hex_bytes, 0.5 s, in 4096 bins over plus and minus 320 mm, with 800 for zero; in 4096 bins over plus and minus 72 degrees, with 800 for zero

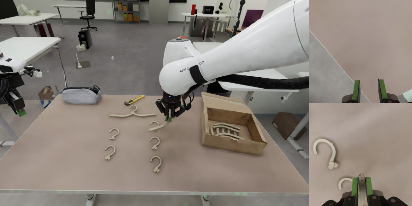R 81 477 516, -1 100 0, 93 0 -37, 9. L -503 394 447, 0 100 0, 86 0 -50, 29. Camera 577, 2 60 80, 100 -3 0

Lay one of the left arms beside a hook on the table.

70C6048D6803805B74FFF800800800800800800A5F
